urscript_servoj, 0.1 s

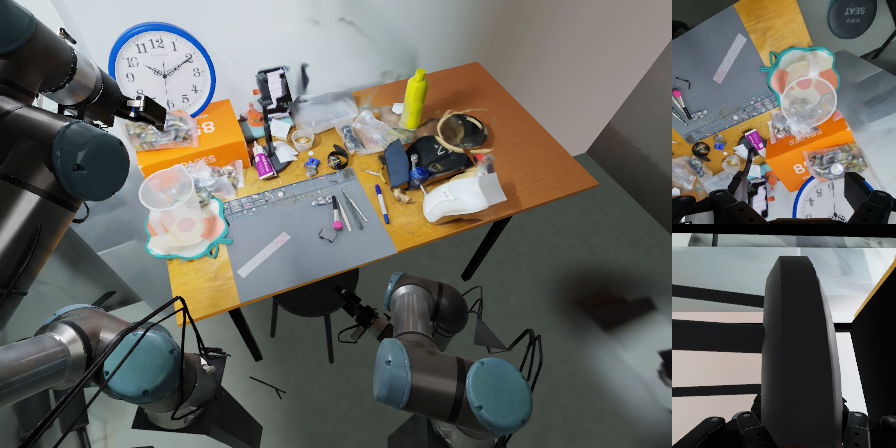R joints 79 44 50 -281 -27 96, 446 -11 -400, 60 79 5, -3 -4 100, 62. L joints 72 -127 111 -102 -82 -15, 367 364 432, 48 -1 -88, 2 100 0, 88. Camera -158 -27 927, 56 3 -83, 7 -100 2
servoj([1.3868, 0.7718, 0.8774, -4.8958, -0.4655, 1.6734]) # right
rq_move(75) # right
servoj([1.2525, -2.2192, 1.9439, -1.7784, -1.4315, -0.2606]) # left
rq_move(0) # left

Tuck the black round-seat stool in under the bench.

servoj([1.3885, 0.7742, 0.8773, -4.9036, -0.4679, 1.6723]) # right
rq_move(194) # right
